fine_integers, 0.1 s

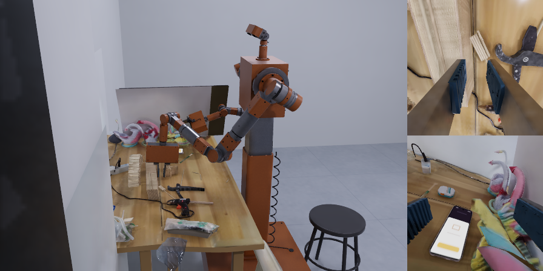R 395 -401 154, 94 -1 -33, 10 -95 31, 88. L 517 113 93, 9 1 -100, -100 -3 -9, 21. Camera 475 1776 901, -10 -93 -34, -99 10 0
39472,-40074,15374,23817,3848,16818,8800,51673,11279,9305,-22070,21313,-900,2142

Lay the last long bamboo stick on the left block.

39472,-40070,15383,23829,3839,16805,8800,47344,7285,8426,-21700,22072,-554,2114
